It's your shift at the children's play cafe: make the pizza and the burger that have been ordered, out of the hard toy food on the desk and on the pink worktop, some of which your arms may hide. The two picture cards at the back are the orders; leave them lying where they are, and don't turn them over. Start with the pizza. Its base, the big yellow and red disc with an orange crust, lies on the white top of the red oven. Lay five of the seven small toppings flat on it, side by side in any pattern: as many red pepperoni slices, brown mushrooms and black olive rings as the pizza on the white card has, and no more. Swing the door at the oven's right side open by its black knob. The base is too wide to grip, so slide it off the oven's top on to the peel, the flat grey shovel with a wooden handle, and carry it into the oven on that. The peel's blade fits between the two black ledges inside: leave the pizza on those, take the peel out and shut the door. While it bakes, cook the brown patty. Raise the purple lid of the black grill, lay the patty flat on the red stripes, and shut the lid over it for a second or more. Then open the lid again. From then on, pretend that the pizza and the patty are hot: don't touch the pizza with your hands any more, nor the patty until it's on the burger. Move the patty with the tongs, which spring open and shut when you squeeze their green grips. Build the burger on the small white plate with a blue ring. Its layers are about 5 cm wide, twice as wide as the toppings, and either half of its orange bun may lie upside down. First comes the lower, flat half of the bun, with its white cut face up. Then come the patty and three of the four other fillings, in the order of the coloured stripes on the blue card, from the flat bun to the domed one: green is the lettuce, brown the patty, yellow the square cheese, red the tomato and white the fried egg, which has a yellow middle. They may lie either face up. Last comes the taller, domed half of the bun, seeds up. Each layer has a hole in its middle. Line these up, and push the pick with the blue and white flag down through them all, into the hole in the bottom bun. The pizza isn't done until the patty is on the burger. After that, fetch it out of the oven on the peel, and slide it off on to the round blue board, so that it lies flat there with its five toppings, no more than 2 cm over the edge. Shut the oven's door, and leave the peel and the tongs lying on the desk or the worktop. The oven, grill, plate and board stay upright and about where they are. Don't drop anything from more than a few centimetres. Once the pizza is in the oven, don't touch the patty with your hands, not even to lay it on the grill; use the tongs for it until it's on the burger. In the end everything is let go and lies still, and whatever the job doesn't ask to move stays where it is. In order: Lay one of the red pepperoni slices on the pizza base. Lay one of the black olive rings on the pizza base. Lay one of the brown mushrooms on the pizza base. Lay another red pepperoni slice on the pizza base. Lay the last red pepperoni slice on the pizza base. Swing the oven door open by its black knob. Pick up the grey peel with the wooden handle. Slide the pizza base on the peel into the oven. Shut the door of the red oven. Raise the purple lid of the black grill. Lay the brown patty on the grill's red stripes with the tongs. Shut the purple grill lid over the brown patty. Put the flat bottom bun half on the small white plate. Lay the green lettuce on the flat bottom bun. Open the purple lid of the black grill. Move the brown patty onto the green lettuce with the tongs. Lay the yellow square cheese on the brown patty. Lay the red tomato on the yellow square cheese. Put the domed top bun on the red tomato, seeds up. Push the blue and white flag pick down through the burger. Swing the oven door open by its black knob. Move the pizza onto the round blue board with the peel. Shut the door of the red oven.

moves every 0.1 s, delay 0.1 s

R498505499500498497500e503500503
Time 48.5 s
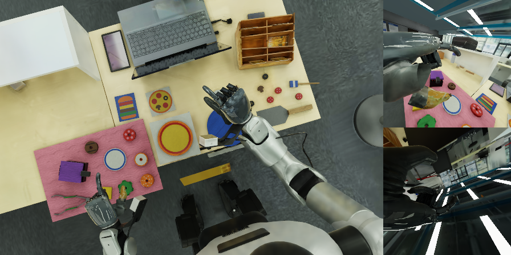C586 R513733295423518561489402516092e594756227 L435771225502568574568553450096e454747119

R494521498500493489500e512499511
R492545497499488478500e524497522
R501569498498485468500e536493531
R520590502496483460500e545487537
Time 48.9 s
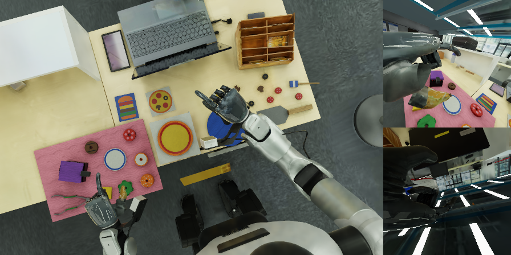C586 R510750293423542548460409513092e602754234 L435771225502568574568553450096e454747119

R548604510493485454500e550481538
R580605518490490451500e553475535
R607595523488496452500e553471530
R622577524487501456500e550469524
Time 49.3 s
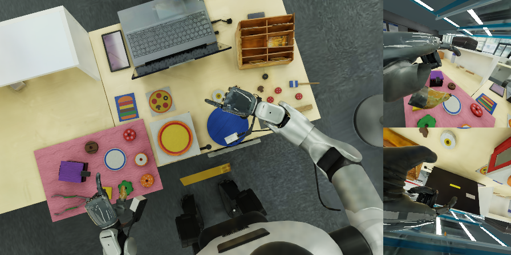C586 R539793297462588527410457513092e621746247 L435771225502568574568553450096e454747119

R621555521487504463500e542471517
R601534515490505472500e532476511
R564516509494504483500e520485506
R526504504498502494500e508493502
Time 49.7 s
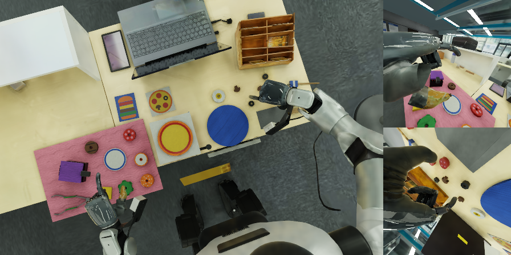C586 R579810303502599513402500521092e634738252 L435771225502568574568553450096e454747119

R505500501
hold
hold
hold
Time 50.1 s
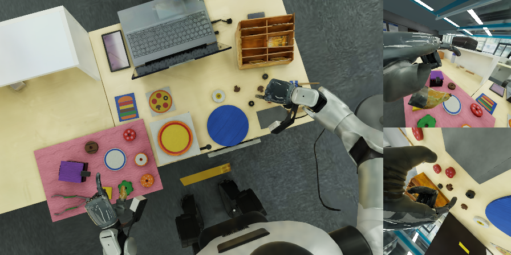C586 R580810304503599513402500522092e636737253 L435771225502568574568553450096e454747119

R501501501500500500480
R501503501500500500480
R501505500500500500472
R500506500500500500482
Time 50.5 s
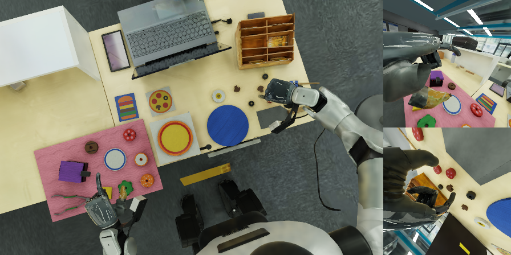C586 R580810304503599514402500522063e635737253 L435771225502568574568553450096e454747119

R501510499500500499480
R500514499500500499488
R499512498499500500495
R500509498
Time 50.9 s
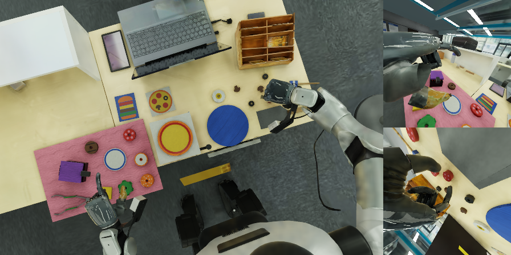C586 R580814304503599514402500522041e632738253 L435771225502568574568553450096e454747119

R500505499500499500484
R500503499500499500484
R500503499500500500480
R500503500500500499487
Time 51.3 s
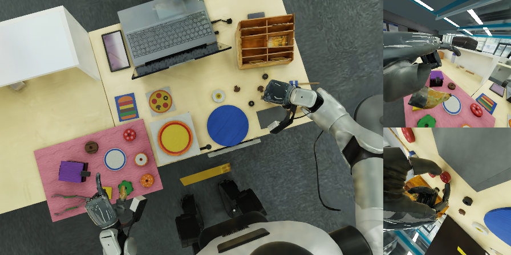C586 R580816304502599514402499521023e631739253 L435771225502568574568553450096e454747119

R500503499499500499490
R500502499499500499490
R501491498499500499490
R501480498
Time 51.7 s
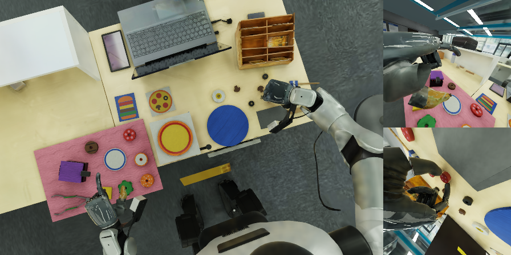C586 R580815304503599513402501521023e631739253 L435771225502568574568553450096e454747119

R501484500
R501494502
hold
hold
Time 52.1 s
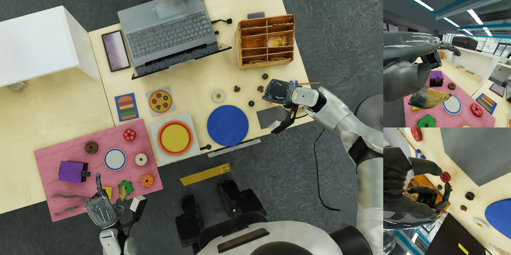C586 R580811304503599513402501521023e635737253 L435771225502568574568553450096e454747119

R489493496501500501490
R477487490
R470485486500499502490
R471485486500499503490
R471484487
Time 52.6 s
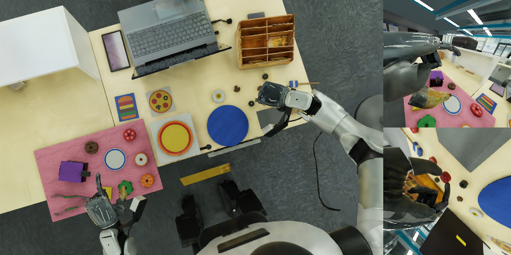C586 R570805299501599514402498521023e635737253 L435771225502568574568553450096e454747119

R470484486500500502490
R469483487500499503490
R469483487501499503490
R469483488
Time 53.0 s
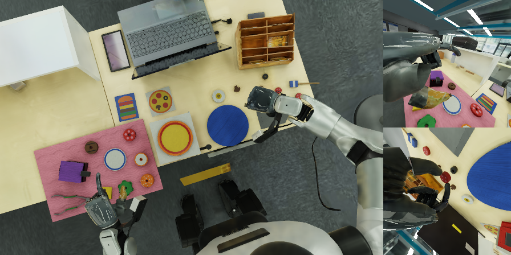C586 R559799294499599514402496521023e633737253 L435771225502568574568553450096e454747119

R469483487500499503490
R469483487500499503490
R469483487501500503490
R468484487501499503490
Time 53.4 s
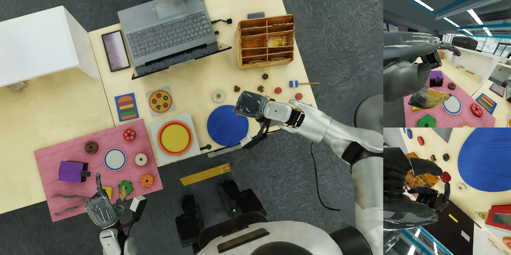C586 R547793288496599515402493521023e629739254 L435771225502568574568553450096e454747119

R468485487
R467486486501499503490
R466487485501499503490
R468491485500500502490
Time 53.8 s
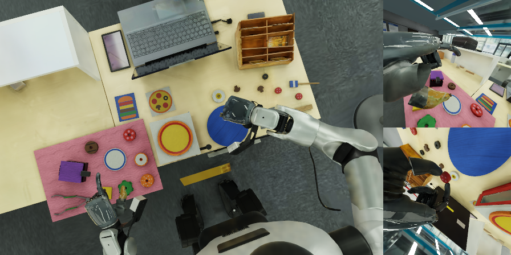C586 R534788283493599516403490520023e622740254 L435771225502568574568553450096e454747119

R467491485500499503490
R466493485500499503490
R467496486501500502490
R467498485501499502490
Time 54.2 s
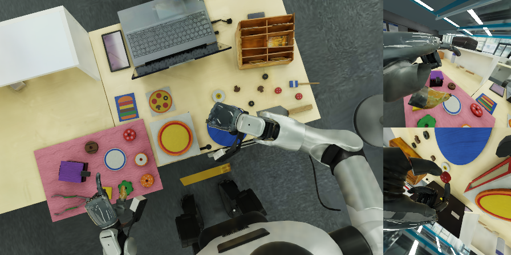C586 R521785277489598516403486520023e612742253 L435771225502568574568553450096e454747119

R467499485
R467500486501500502490
R466501486501500503490
R467502484
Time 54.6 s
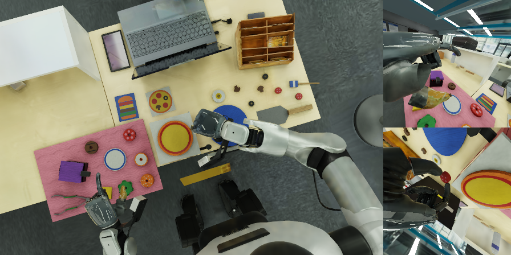C586 R508785272486598517403483519023e601744250 L435771225502568574568553450096e454747119

R467503484500499502490
R466502484
R467502485501499502490
R469500486e472500485
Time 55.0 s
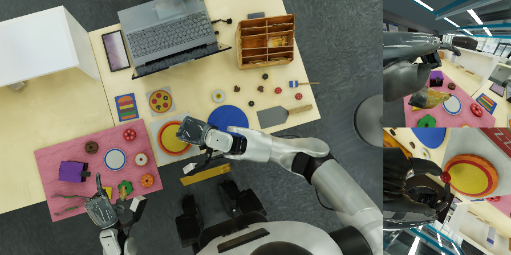C586 R495786265483597517404480518023e590744246 L435771225502568574568553450096e454747119

R475501488501500502490e476500486
R479501489
R488501494
R490500495
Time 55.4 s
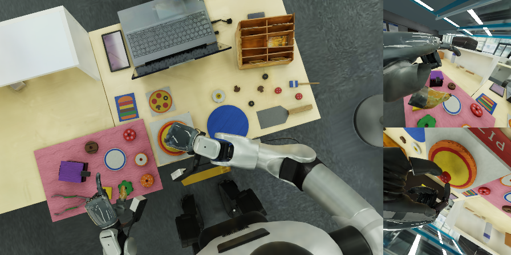C586 R487786261481597517404478518023e581743242 L435771225502568574568553450096e454747119

R490501496
R489500495501499501490
R491500497
R493500497
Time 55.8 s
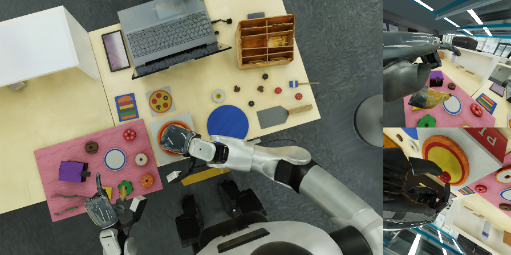C586 R483787260480596518404477518023e578742241 L435771225502568574568553450096e454747119

R493500497
R493500497
R493500497500500501490
R495499497
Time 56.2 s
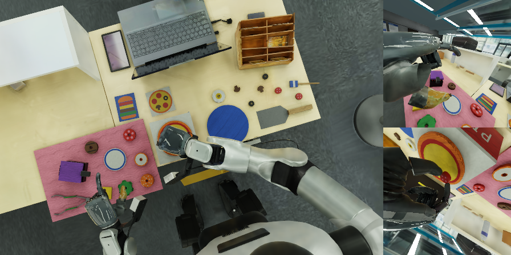C586 R481787259480596518404477518023e575742239 L435771225502568574568553450096e454747119

R497500498
hold
hold
hold
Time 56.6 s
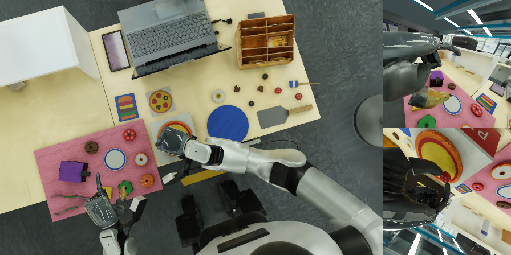C586 R480787259479596518405476518023e575741239 L435771225502568574568553450096e454747119

hold
R501506500
R501513499
R501510498500500499514
R500503498500500500505
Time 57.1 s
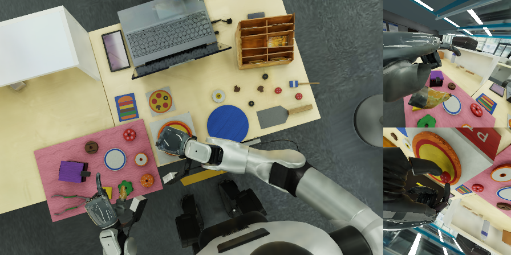C586 R481790259480596518405476518023e574742238 L435771225502568574568553450096e454747119

R500499499500500500516
R500499500500500500515
R510482505499501499509
R520466510497503497500
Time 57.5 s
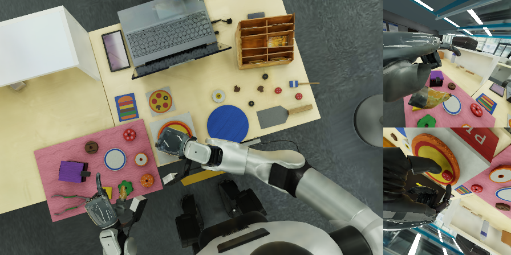C586 R482787258481597517404478518033e576742240 L435771225502568574568553450096e454747119

R528461517496505496500
R533463519495505496500
R521479513497503498500
R506493507
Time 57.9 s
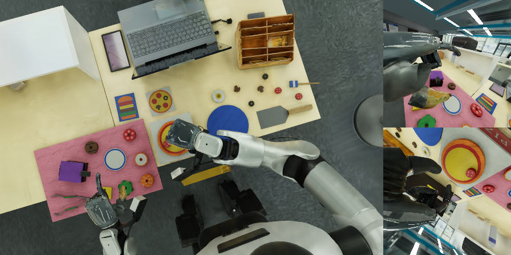C586 R492774265487598513405484525033e584742245 L435771225502568574568553450096e454747119

R500500500
R500499500
R507507505499500499500e506501502
R526526520496501498500e520503507
R555549540494503495500e540505512
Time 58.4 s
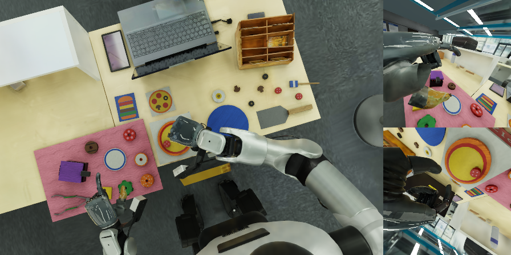C586 R496778267487599510404485525033e590743248 L435771225502568574568553450096e454747119

R584564554493505493500e555504514
R604565558493507493500e564500513
R617557556494508493500e566495510
R617543548496507494500e561492505
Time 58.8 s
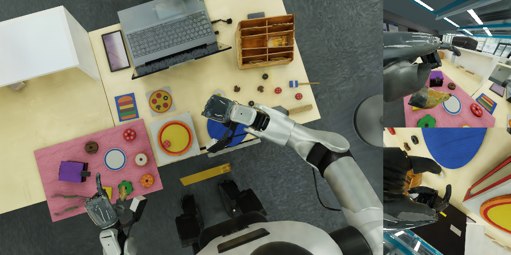C586 R534802290495600501406495533034e610743252 L435771225502568574568553450096e454747119

R600528536498506495500e549491502
R565515520499504496500e531493500
R527505507e512497500
R505501500
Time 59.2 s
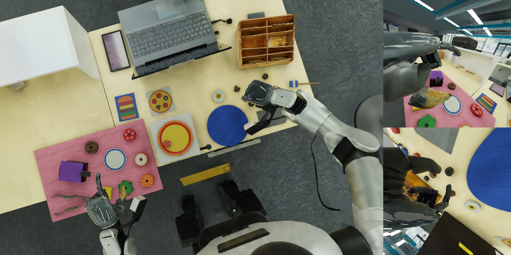C586 R561809300500600500408500538034e625740253 L435771225502568574568553450096e454747119

hold
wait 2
R500506500500504500500
R500511500500509500500
R500514499500507500500
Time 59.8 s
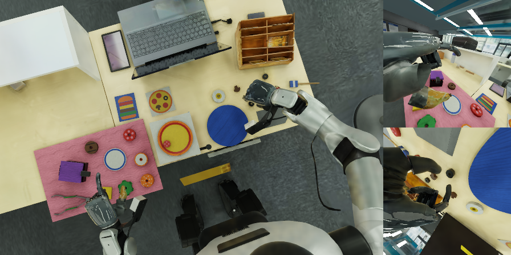C586 R562811300500600500410500544034e625741253 L435771225502568574568553450096e454747119

R500514499
R500511500
R499508499
R499505499500500500487
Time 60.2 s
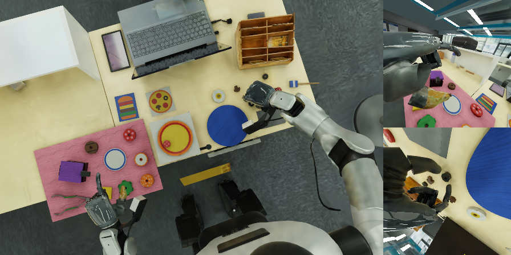C586 R562815300500600500411500546034e623743251 L435771225502568574568553450096e454747119

R500503499500500500487
R500502499500500500479
R500502499500500500485
R500502499500500500493
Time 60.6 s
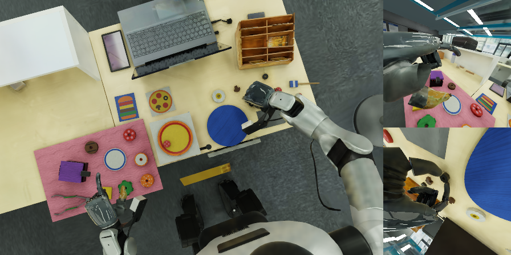C586 R561816300500600500411500546020e622743251 L435771225502568574568553450096e454747119

R501502499499500500493
R494484495500498500493
R487466491501496500490
R476460487502493501490
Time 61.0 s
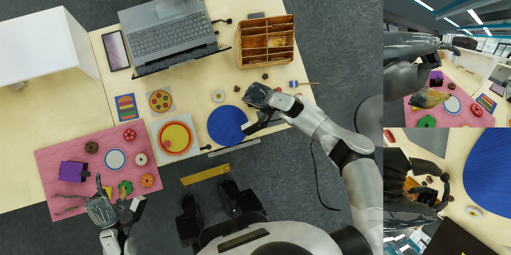C586 R559810297500600500410500544020e624742252 L435771225502568574568553450096e454747119

R470464484503491502490
R466466481503490502490
R467466481503491501490
R466465481503491502490
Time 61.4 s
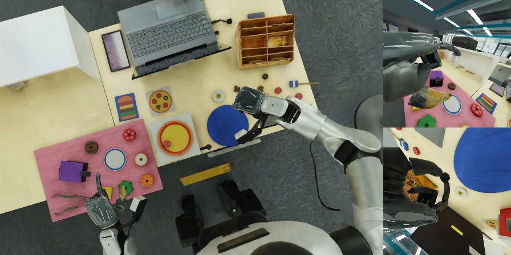C586 R547796290499600503405498532020e625740254 L435771225502568574568553450096e454747119

R464465480503490502490
R465466481503490502490
R464466481503491502490
R479479489502495501490
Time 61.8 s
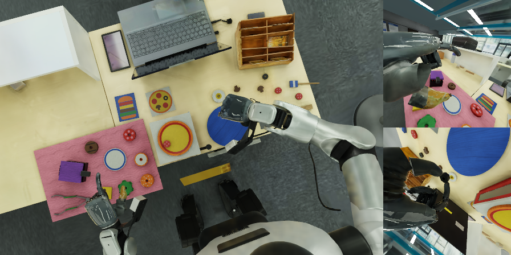C586 R533783282496600506402495519020e620738257 L435771225502568574568553450096e454747119

R492492496
hold
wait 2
R494501499500498501490e496500500
R479504494500494503490e483502500
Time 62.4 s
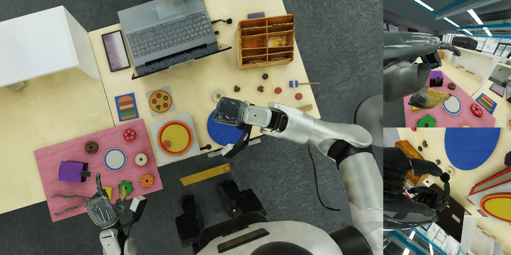C586 R530781281495600507402494517020e615737257 L435771225502568574568553450096e454747119

R459507487502488505490e466503499
R444509478504482506490e452502497
R437510470506477505490e444499495
R438509464507473504490e440496491
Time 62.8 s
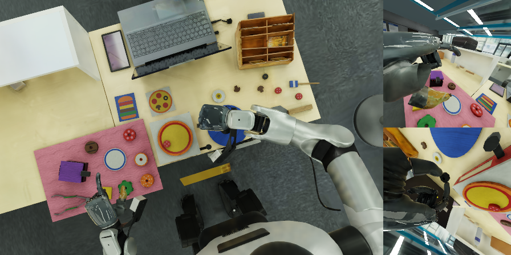C586 R510785273485598510401486492020e601738256 L435771225502568574568553450096e454747119

R445506461508472502490e443493487
R456505463509475501490e450491486
R468503470508479500490e462491487
R482502482505487499490e476493491
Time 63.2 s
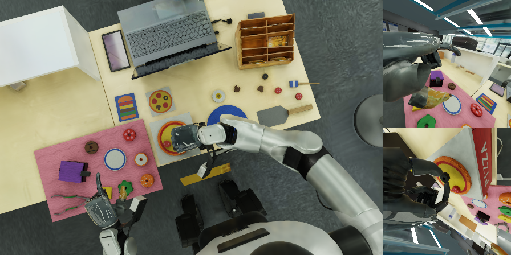C586 R492787258479597515411487456020e582735252 L435771225502568574568553450096e454747119

R493500493502495500490e490497497
hold
hold
hold
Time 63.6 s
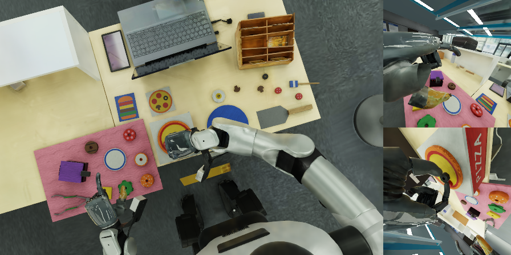C586 R490787256478596515413488452020e578734250 L435771225502568574568553450096e454747119

hold
R500506501
R500513500
R500510498500500499514
R500503497500500499508
R500499499500500500520
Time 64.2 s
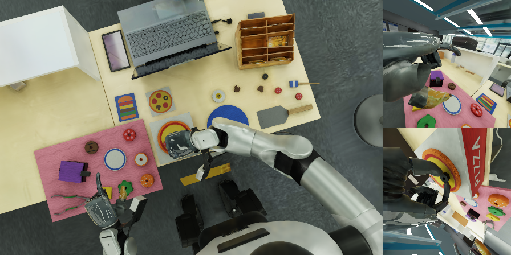C586 R490791256479596516413489452021e577735249 L435771225502568574568553450096e454747119

R500499499500500500517
R507484506499503500510
R514469511499505500500
R510476510500503501500
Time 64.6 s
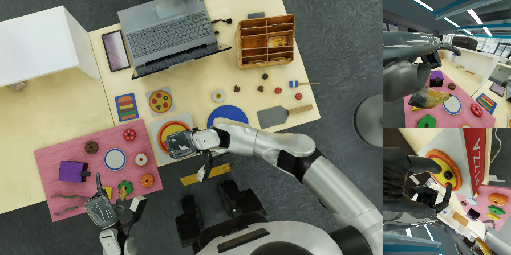C586 R493785258480597516412489454034e580735251 L435771225502568574568553450096e454747119

R503492503
hold
hold
hold
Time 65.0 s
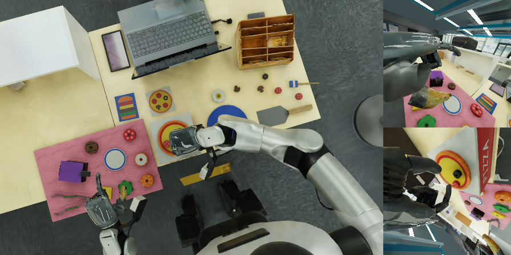C586 R494782259479596516412488455034e584734254 L435771225502568574568553450096e454747119

R501500504498503501500e502502500
R505502516495511502500e508506499
R513506533492522503500e516512497
R525512549490532504500e525517495
R540519561488540503500e532520493
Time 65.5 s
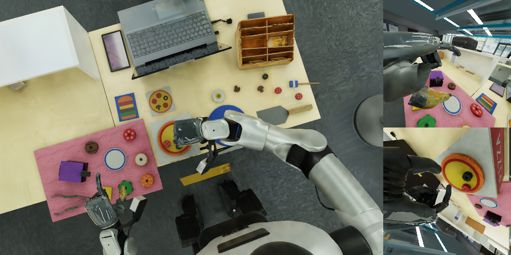C586 R498784271478597513403481483034e590738252 L435771225502568574568553450096e454747119

R559527568487545501500e536521490
R578534569487547499500e539521488
R594539564488547497500e541519486
R604539554489545494500e540516485
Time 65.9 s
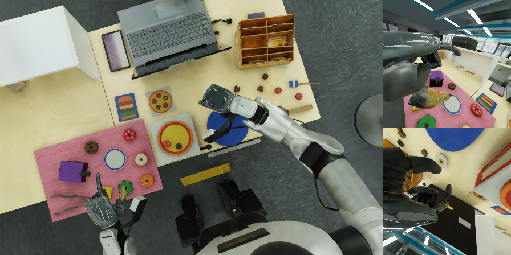C586 R528796300486599508415484550034e604746249 L435771225502568574568553450096e454747119

R605536540490541493500e537512485
R595529527492534493500e532509486
R576522516495525494500e524506489
R547512508497515496500e515503493
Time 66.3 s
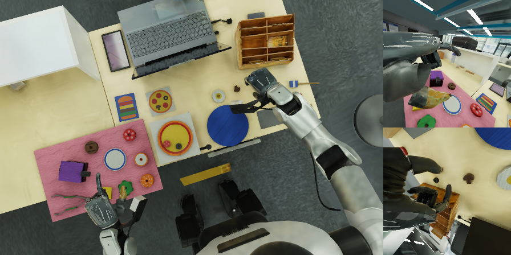C586 R567808314498600501449498586034e616750244 L435771225502568574568553450096e454747119

R519505502498506499500e506501497
R503501500
hold
hold
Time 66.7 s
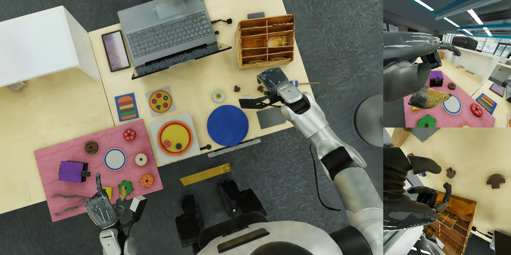C586 R571809314500600499454500589034e619750243 L435771225502568574568553450096e454747119

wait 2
R499505500500496500500
R499511500500491500500
R501513501501493499500
R502513502
R499510500
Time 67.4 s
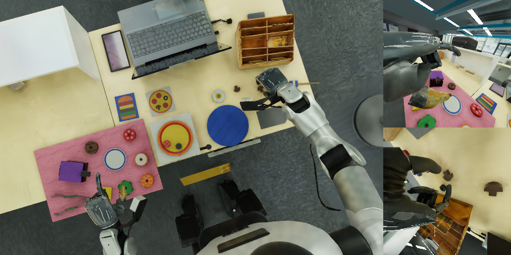C586 R572814314499600500447500585034e618749245 L435771225502568574568553450096e454747119

R498507499
R499503500500499500486
R499502500500499500486
R499501501500500499479
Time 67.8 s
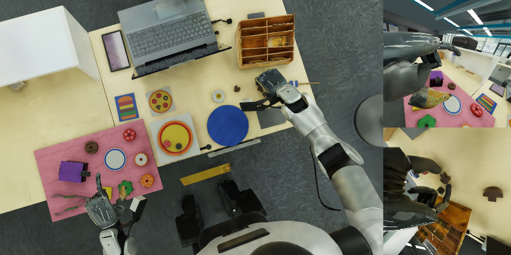C586 R572816314499600500447500585026e617749245 L435771225502568574568553450096e454747119

R499501500500500499486
R499501500500499500489
R500501500500499500489
R492483496500499500489
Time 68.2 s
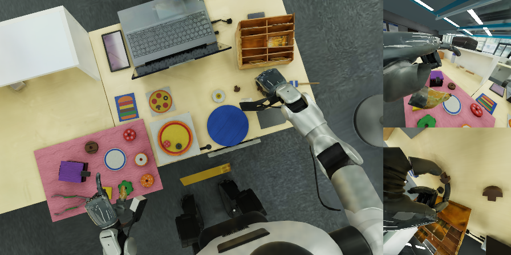C586 R571816315499600500446500584025e617749245 L435771225502568574568553450096e454747119

R485465492501498500490
R474459488502495502490
R469465484502494502490
R464467483502493502490
